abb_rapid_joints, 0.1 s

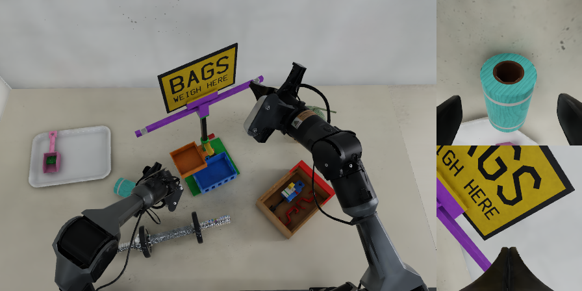R joints 22 82 -96 19 37 -68, 399 -95 479, 81 50 -31, 54 -41 74, 0. L joints -33 107 -59 35 57 55, 314 221 69, 19 45 -87, -93 36 -1, 83. Camera -2 -7 1046, 43 -1 -90, -2 -100 0
T_ROB_R: MoveAbsJ [22.5,82.1,-96.5,18.6,36.9,-67.6], vmax, fine, tool0;
T_ROB_R: g_MoveTo 0.0;
T_ROB_L: MoveAbsJ [-33.3,107.1,-59.5,34.7,56.7,55.4], vmax, fine, tool0;
T_ROB_L: g_MoveTo 82.5;

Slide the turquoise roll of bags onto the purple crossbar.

T_ROB_L: MoveAbsJ [-32.9,107.8,-59.4,35.8,56.5,56.0], vmax, fine, tool0;
T_ROB_L: g_MoveTo 83.9;
